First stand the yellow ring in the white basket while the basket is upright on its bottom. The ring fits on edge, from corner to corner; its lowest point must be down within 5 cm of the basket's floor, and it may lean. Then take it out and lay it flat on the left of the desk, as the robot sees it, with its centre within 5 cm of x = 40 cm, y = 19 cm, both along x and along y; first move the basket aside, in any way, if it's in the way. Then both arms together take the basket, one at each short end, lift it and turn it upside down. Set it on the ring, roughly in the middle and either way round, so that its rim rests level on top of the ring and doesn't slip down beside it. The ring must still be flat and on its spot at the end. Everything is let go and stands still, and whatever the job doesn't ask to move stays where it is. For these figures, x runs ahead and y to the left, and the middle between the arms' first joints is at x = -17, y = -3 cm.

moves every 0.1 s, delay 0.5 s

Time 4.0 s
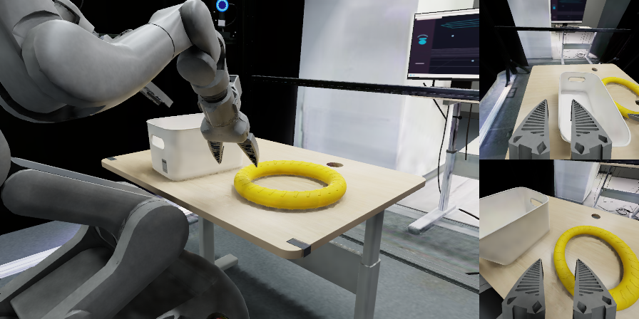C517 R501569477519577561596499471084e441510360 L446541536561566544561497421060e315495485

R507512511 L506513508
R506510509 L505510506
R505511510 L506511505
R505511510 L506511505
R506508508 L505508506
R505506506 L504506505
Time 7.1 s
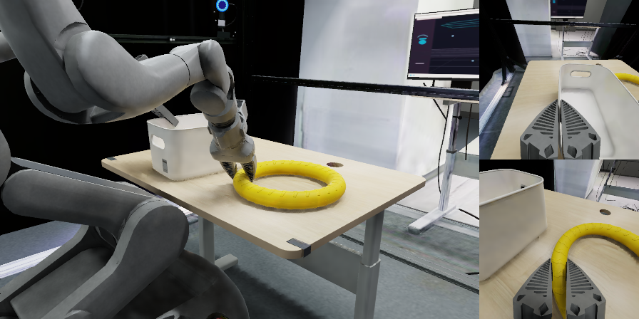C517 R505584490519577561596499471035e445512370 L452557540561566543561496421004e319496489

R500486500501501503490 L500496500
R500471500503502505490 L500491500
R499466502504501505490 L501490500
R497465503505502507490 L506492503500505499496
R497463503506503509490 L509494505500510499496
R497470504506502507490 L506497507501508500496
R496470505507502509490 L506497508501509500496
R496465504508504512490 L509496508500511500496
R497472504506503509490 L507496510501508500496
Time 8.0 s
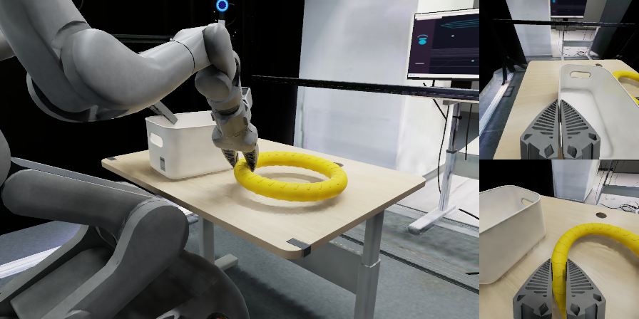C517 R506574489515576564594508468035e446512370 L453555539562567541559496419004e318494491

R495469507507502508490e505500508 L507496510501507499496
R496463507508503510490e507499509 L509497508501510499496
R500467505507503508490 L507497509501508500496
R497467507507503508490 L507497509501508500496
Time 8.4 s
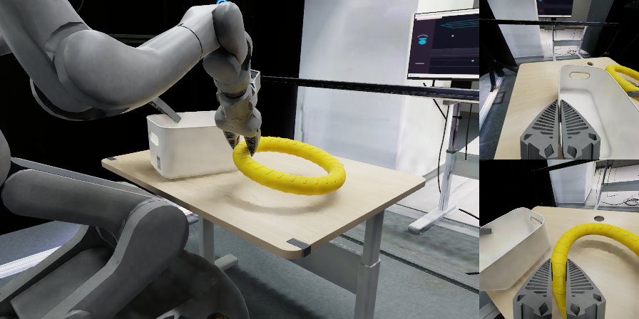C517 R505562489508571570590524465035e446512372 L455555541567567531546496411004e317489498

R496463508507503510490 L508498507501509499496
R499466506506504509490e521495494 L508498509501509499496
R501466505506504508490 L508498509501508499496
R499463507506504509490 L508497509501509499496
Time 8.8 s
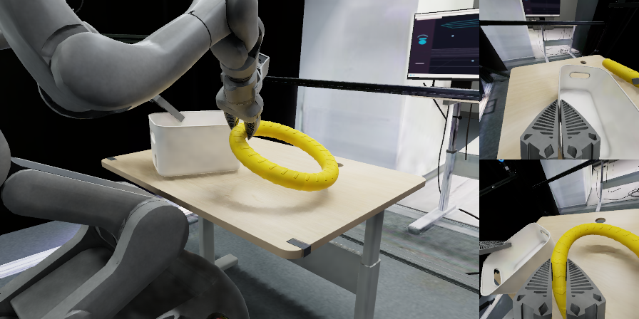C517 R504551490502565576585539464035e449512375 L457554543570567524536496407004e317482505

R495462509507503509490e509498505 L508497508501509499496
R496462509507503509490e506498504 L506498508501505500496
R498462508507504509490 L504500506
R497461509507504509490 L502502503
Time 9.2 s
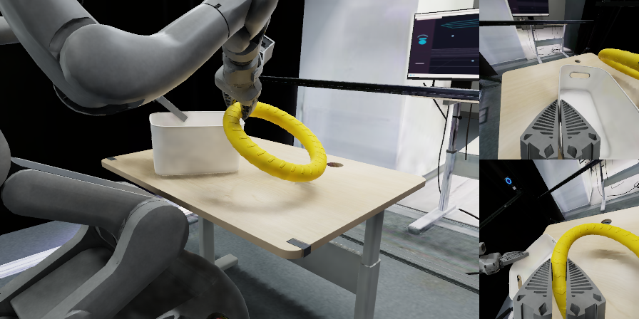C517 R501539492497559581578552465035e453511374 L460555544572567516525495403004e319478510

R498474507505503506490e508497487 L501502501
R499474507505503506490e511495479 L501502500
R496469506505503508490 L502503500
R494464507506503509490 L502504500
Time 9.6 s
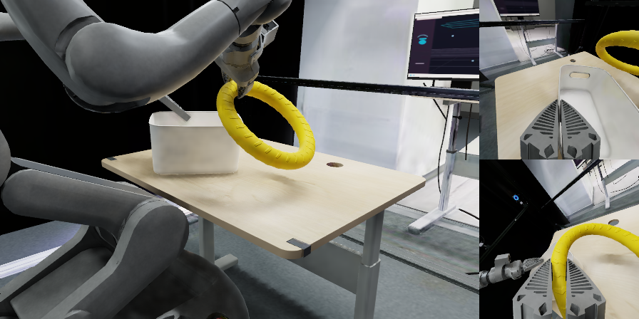C517 R499523495493550586567566467035e456510374 L462555547574567509516496401004e321474515

R496477505504502505490e506496488 L501502500
R495476506505502506490e504497487 L501502500
R492469507506503508490 L501502500
R491465509507503509490 L501503500
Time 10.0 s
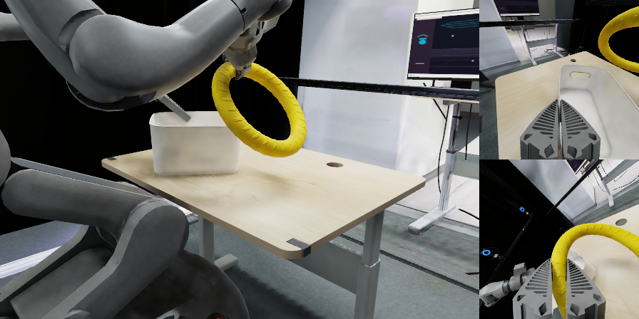C517 R497513498492543590559575469035e458509372 L462555547574567509516496401004e321474515

R487466513508503511490 L501502499
R485467516508504512490 L501502499
R486472514507503510490e488504501
R482477517508503510490e483505502
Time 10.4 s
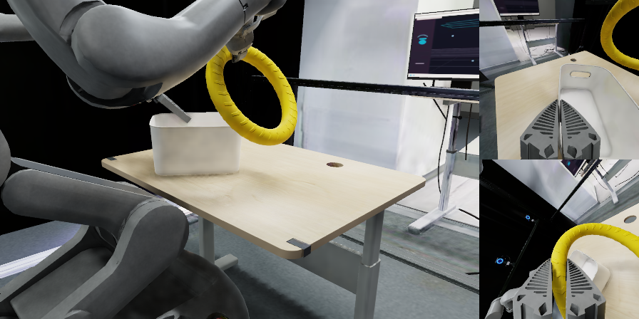C517 R496502500492536593549582472035e459508369 L462556547574567509516496401004e322474515

R478481522508504511490
R481484520507504510490
R481486521507504510490
R478489524508503510490
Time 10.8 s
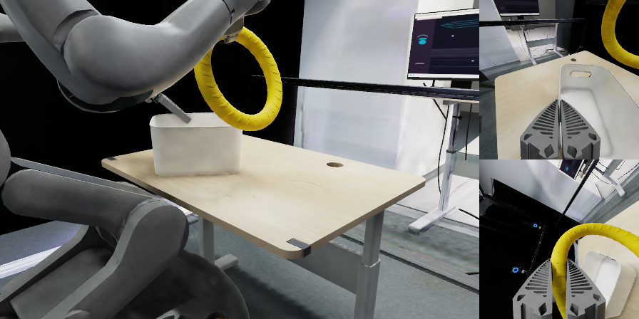C517 R491489506492525597534592479035e453510371 L462557547574567509516496401004e322474515

R477489523508503510490e466503511
R487493513505502506490
R490494510504502505490
R489494512504502505490
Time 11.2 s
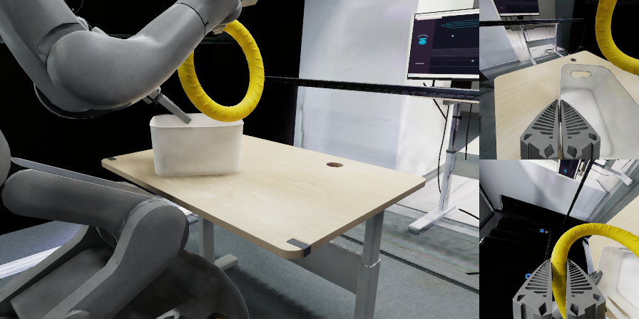C517 R484485513494517598522596485035e446512373 L462557547574567509516496401004e322474515

R488494512504502505490
R491495510503502504490
R493496508503501504490
R495496507503501503490
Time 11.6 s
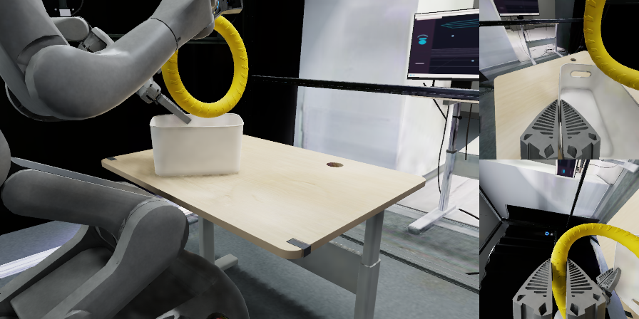C517 R477483520496508600510599492035e434513377 L462557547574567509516496401004e322474515

R496497506
R495497505502501502490
R496496504
R496497504501500502490
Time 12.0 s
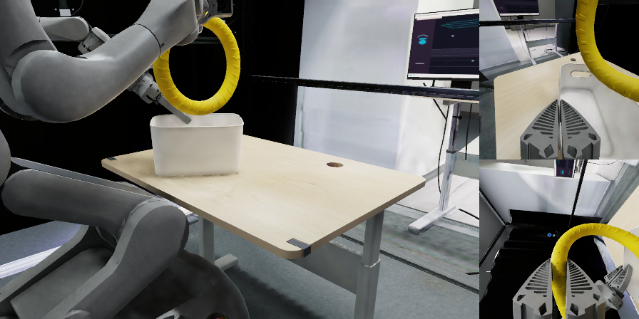C517 R473482524498504600505600496035e428513379 L462557547574567509516496401004e322474515

R496496504502501502490
R497497503
R499497501
R500497501
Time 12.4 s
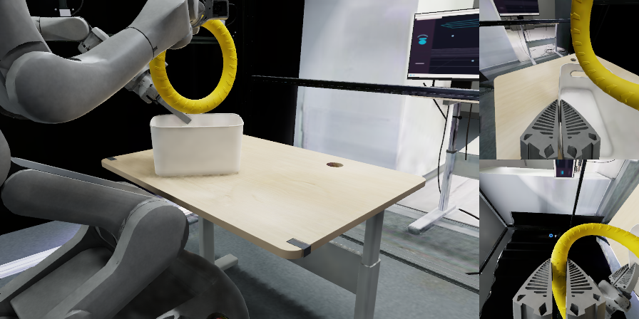C517 R471482526499502600502600498035e425512380 L462557547574567509516496401004e322474515

R500497501
R499497501
R499496501
R500497500
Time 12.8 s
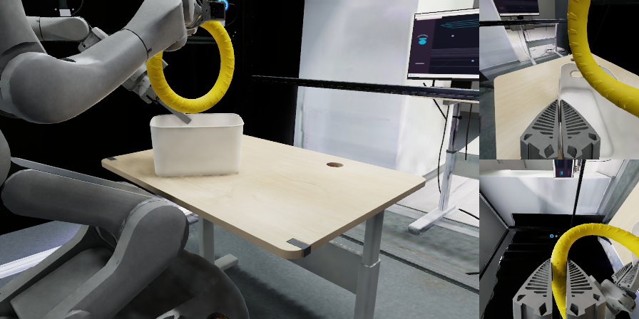C517 R470481527500501600500600499035e423512380 L462557547574567509516496401004e322474515

R500497500
R500498500
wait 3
R500514500 L500500500500500500540
R500529500499501499490 L500500500500500500540
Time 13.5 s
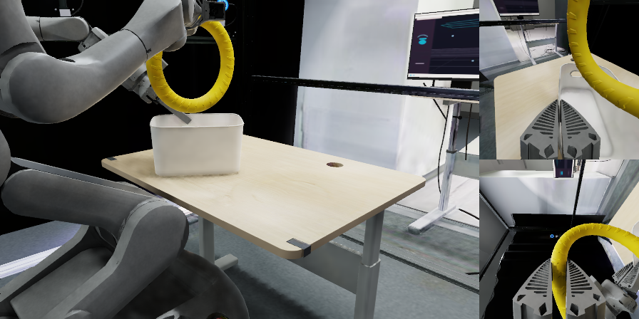C517 R470481528500501600500600499035e423512381 L462557547574567509516496401004e322474515

R498534500 L500500500500500500540
R497534500 L495490499500500500523
R497538500 L491481499500500500514
R497534499 L490485497500500500506
R497533499498500500490 L488488495
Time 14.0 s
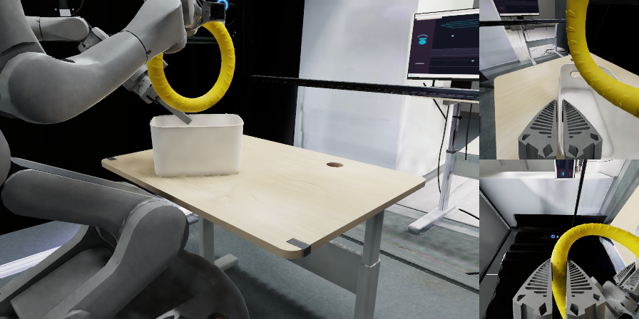C517 R471483528501499600500600501035e423512380 L462557547574567509516496401025e322474515

R497532499 L488486496
R497533499 L489487496
R498521499 L492495496
R498518499 L493496497
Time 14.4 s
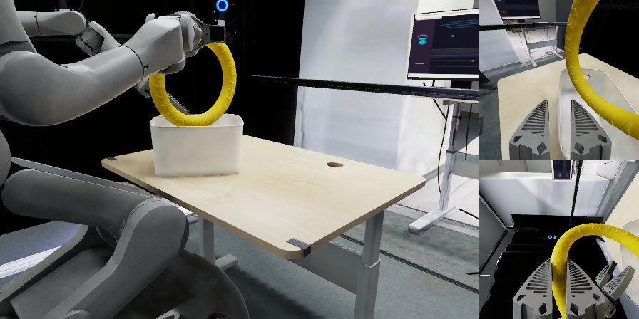C517 R471495528502500600501600500035e421512377 L461551547575566510516496401058e319472514

R498517499 L494494497
R498519499 L494493497
R499516499 L494495497
R499514499 L495497497
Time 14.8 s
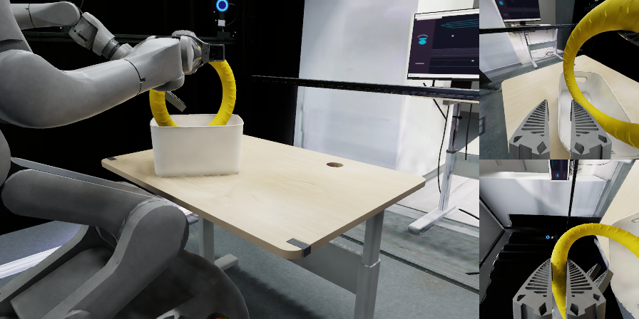C517 R470506528502501600501600499035e421512374 L457546547575566510516496401058e316469513

R499512499 L496498497
R498510499 L497498497
R499510500 L497497498
R499510500 L497497498
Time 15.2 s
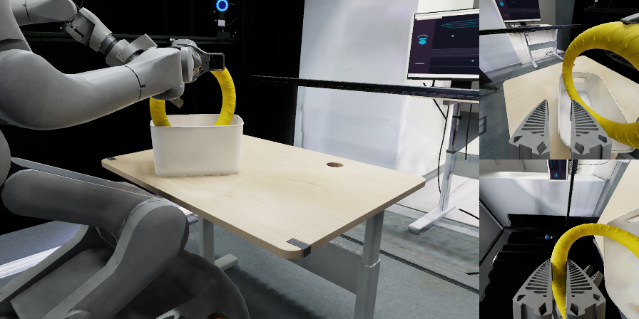C517 R470510528502501600501600499035e421512374 L456543547575566510516496401058e314467513

R499511499 L497498498
R499507499 L497499497
R499505499 L498500497
R499504500 L498501498
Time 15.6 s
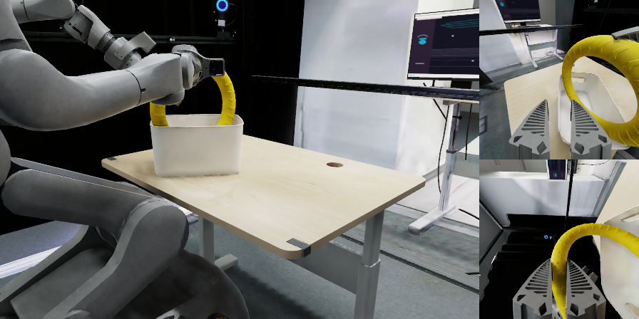C517 R470513528502501600501600499035e421512374 L455541546575566510516496401058e313466512

R499504500 L499501498
R499504500 L499501498
R499503499 L499501498
R499502500
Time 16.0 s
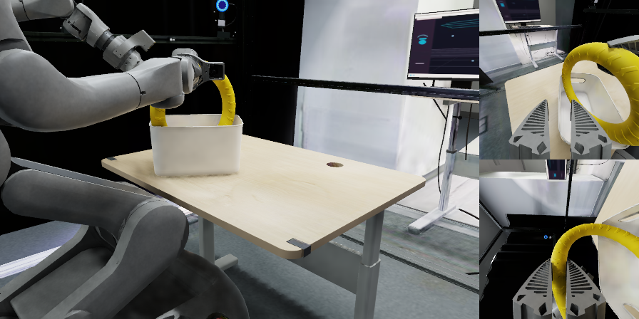C517 R470515528502501600501600499035e421512373 L454540546574566510516496401058e313466512

R500502500
hold
hold
hold
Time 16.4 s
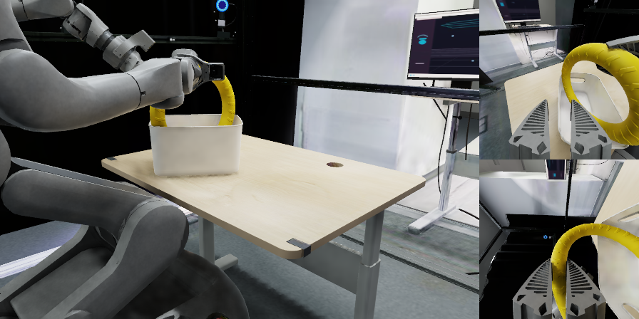C517 R470515528502501600501600499035e421512373 L454540546574566510516496401058e313466512

R500500500500500500540 L500500500500500500526
R500500500500500500540 L500500500500500500526
R500500500500500500540 L500500500500500500515
R500500500500500500518
R500500500500500500509
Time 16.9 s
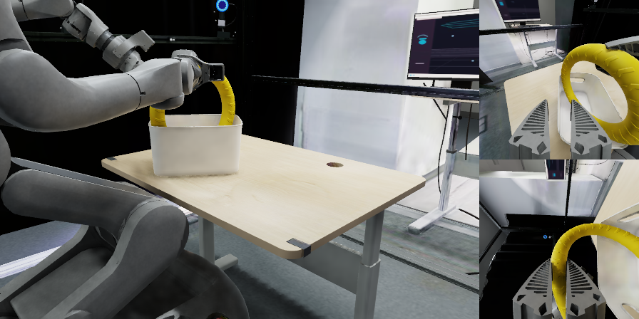C517 R470515528501502600501600498035e421512373 L454541546574566509516496401058e313466512

hold
hold
hold
hold
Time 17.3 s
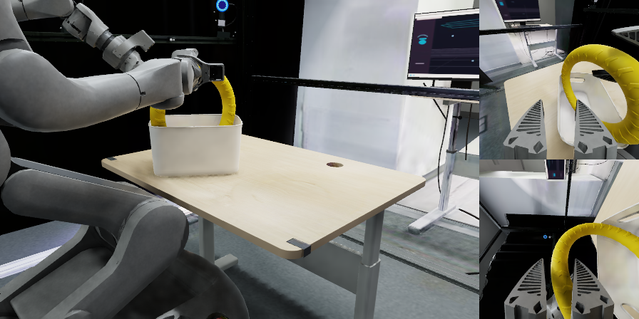C517 R470516528501502600501600498078e421512373 L454541546574566509516496401083e313466512

R500502500
R500504500
R501503485499500499500
R501502470499499498500
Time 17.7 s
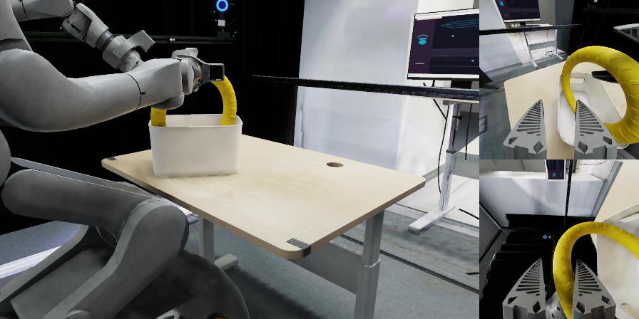C517 R470516528501502600501600498081e421512373 L454541546574566509516496401083e313466512

R500501470
R500504477498497495500 L497496498493499498500
R504504479497495491500 L494492495486497495500
R509505485496493487500 L491493495483496494500
R510505492496492485500 L490495493481496494500
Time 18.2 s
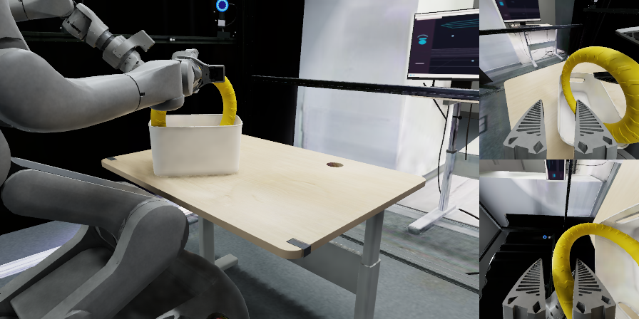C517 R471516522502502600502600498081e422511370 L454541546574566509516496401083e312466512

R514505498496492483500 L491494494481496494500
R515506499495492483500 L491494495482496494500
R516506500495492482500 L491494495482496494500
R517505500495492482500 L491494495482496494500
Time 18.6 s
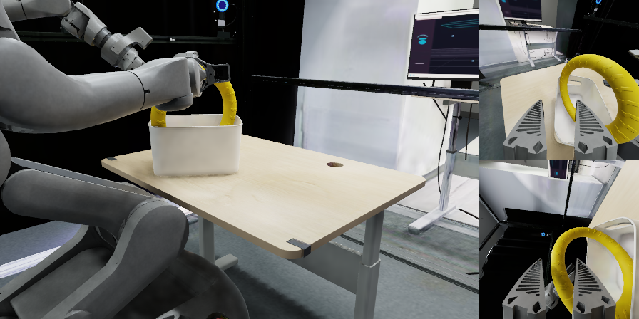C517 R473519514496507600513599494081e428511363 L452537544578563502518480404083e311467510

R517506500495491483500 L491493495482495494500
R516506500495491483500 L491492495482495494500
R516506500495492483500 L491493494482496494500
R515505500495492483500 L492493494482496494500
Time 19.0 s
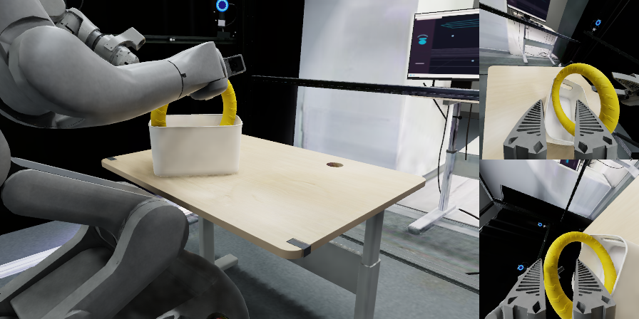C517 R478522513488515598536593490081e442511362 L449533541583554490519455413083e309469507

R515505500495492483500 L492492495482496494500
R517505500495492482500 L491492495482496494500
R517506501495491482500 L491492496482496494500
R516506501495491483500 L491492495482496493500
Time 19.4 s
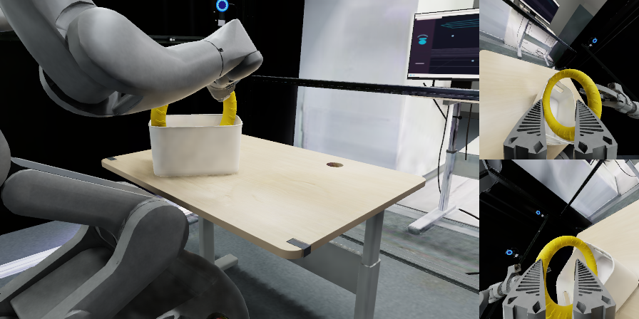C517 R484525513481526595557581489081e456508364 L446529539588543483519433428083e308472504

R517506503495492483500e524489512 L492492495482496493500
R516507505495492483500e522489513 L492492495481496494500
R513507507496492483500 L492492495482496494500
R515506507496492483500 L493493495482496494500e497498498
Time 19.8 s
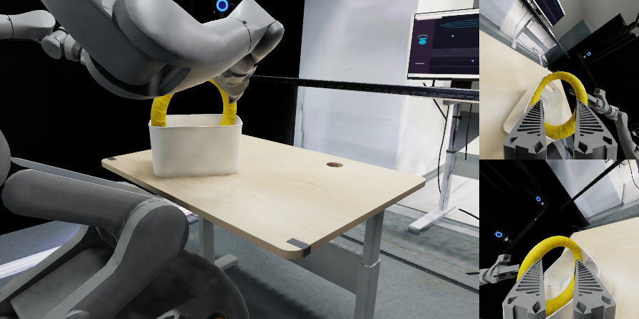C517 R489529513478537590576564492081e468504366 L443525536593530478515416448083e307474502

R515505508496493483500 L497493495483496494500e498496501
R516505509496493483500 L499497496485496496500
R514506508496492483500 L510497495488497497500
R515505508496492484500 L518499492490498497500
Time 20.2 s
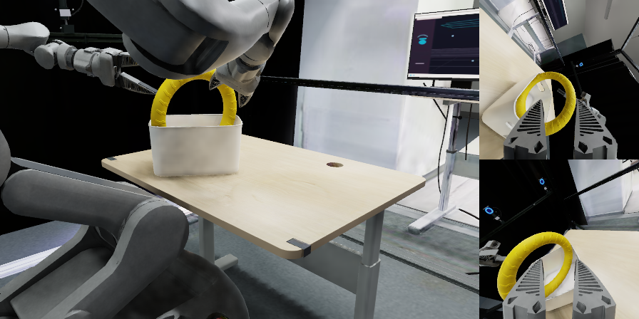C517 R494534514478549584589545498081e477499370 L440521534596516477509405471083e307477500

R512499507498495490500 L514498495495499498500
R510496506499497493500 L513499498498499499500e504498506
R506500504499498494500 L515499499e504497508
R505500503499498495500 L514501499499500500500
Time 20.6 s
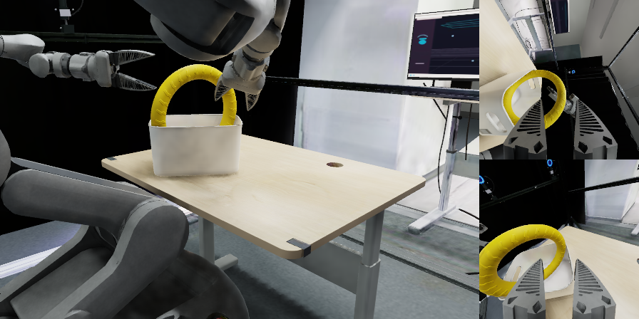C517 R498539516481560578597523506081e484495374 L441518531598504480503400493083e307477499

R504500502499498495500 L513499499
R503500502499498496500 L510499500
R502499502499498497500 L508499501
R502499502 L508500500
